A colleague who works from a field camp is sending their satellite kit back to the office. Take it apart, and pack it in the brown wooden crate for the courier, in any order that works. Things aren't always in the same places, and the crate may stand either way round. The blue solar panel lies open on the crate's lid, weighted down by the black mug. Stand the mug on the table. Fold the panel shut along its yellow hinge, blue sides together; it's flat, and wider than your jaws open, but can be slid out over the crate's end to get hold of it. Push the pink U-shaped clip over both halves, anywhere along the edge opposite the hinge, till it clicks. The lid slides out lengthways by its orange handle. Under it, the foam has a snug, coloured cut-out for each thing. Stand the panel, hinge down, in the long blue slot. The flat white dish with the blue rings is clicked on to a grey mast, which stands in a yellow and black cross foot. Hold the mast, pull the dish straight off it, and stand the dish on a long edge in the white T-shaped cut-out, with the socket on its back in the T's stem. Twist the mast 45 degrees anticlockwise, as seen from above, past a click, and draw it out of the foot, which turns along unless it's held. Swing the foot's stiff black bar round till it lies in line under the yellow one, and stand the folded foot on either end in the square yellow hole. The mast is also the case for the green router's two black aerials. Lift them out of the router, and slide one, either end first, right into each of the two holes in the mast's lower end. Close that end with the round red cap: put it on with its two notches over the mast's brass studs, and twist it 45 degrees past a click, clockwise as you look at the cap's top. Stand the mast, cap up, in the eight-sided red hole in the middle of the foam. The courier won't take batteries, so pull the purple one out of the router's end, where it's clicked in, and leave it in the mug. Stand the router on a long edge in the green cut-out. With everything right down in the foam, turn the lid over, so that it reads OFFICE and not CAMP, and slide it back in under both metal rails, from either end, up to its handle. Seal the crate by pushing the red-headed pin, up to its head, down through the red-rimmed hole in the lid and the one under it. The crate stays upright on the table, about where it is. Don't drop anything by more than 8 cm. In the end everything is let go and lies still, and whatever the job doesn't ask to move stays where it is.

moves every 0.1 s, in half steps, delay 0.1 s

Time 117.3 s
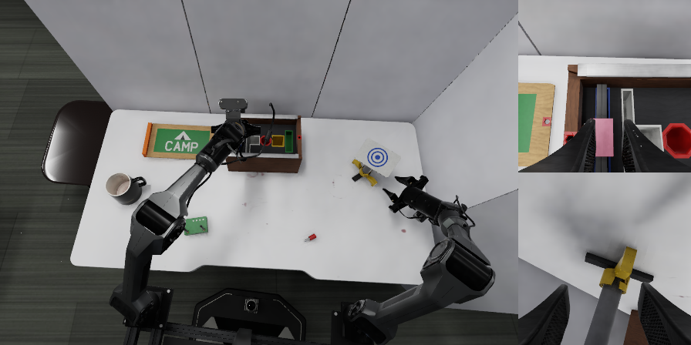C568 R610734331469570565427526437049 L484706371505579561600497496019

R456484531527502570500
R462480535527502560500
R463488541521500543500
R461496547516500529500
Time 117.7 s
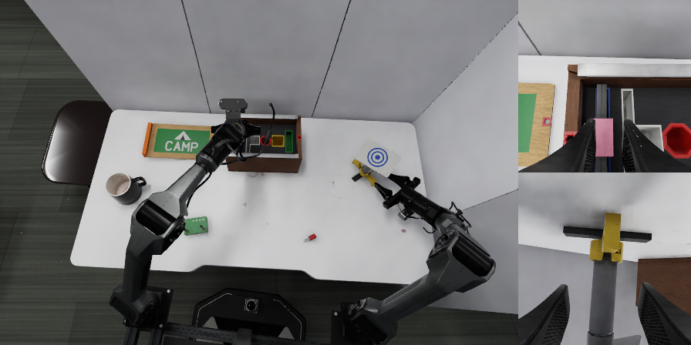C568 R604734336449544574419503442049 L484706371505579561600497496019

R470496534511498517500
R475494520509496511500
R485492509507496508500
R488492505506496506500
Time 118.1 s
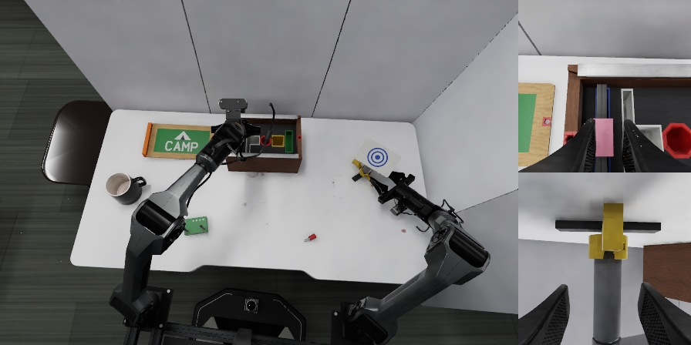C568 R601735340448540576418500443049 L484706371505579561600497496019

R488492505506496506500
R488492505506496506500
R488494505504496504500
R492496503
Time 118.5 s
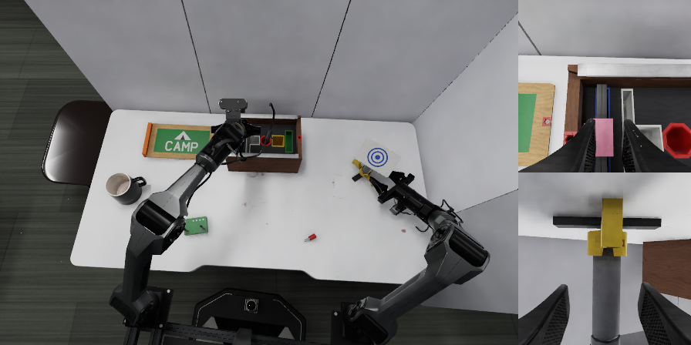C568 R601734341447538576418500443049 L484706371505579561600497496019

R496498500
hold
hold
hold
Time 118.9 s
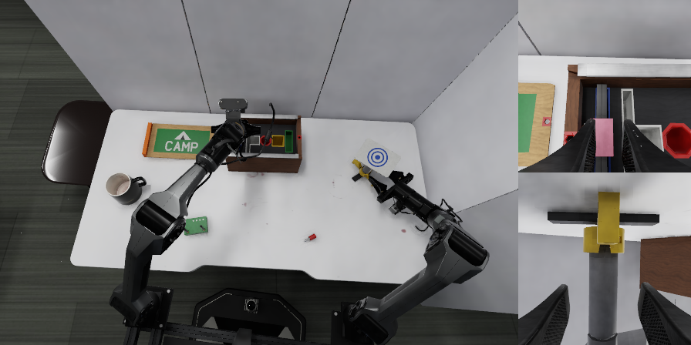C568 R600734341446537576419500442049 L484706371505579561600497496019

R493504513
R484510525
R476512534
R477516536
R479518536500502500500
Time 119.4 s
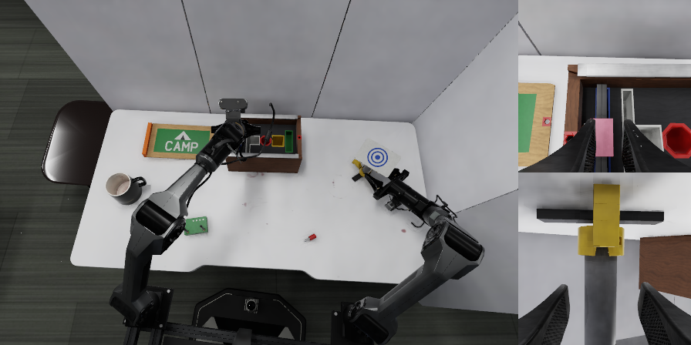C568 R596734345444535575420500441049 L484706371505579561600497496019

R481520536
R490516525
R499510512
R506506506
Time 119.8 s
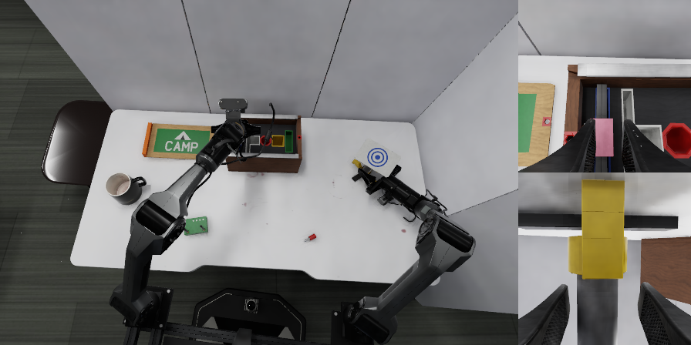C568 R593736349444534575420500440049 L484706371505579561600497496019

R508506503
R506506502498502496460
R506506502498502496460
R506506500498502498465
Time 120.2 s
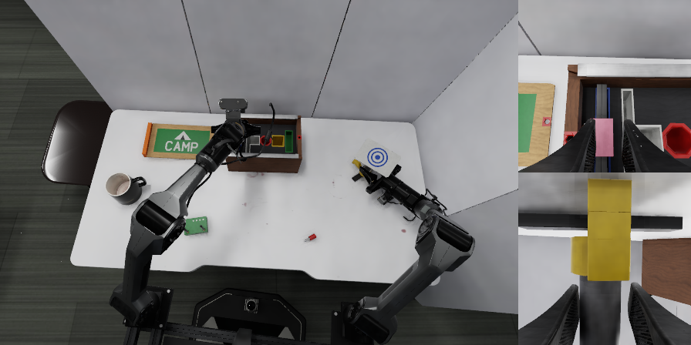C568 R593736350444534576419500441030 L484706371505579561600497496019

R504504500498502498476
R504504500498502498476
R502504500498502498476
R502504500
R502504500
R502504500
R502504500
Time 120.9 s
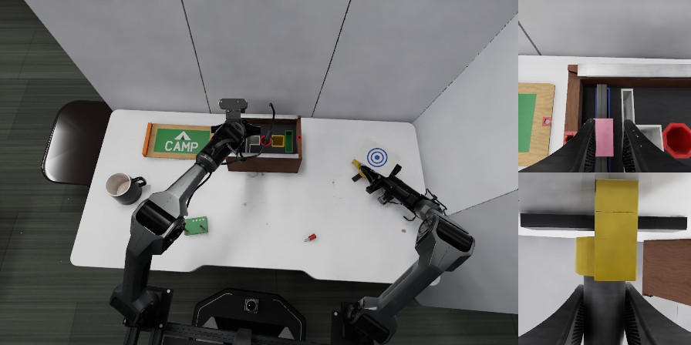C568 R593736350445535576419500441025 L484706371505579561600497496019

R502504498
R502504498
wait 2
R500476498 L533494461491492483500
R500448498 L566486421481482463500
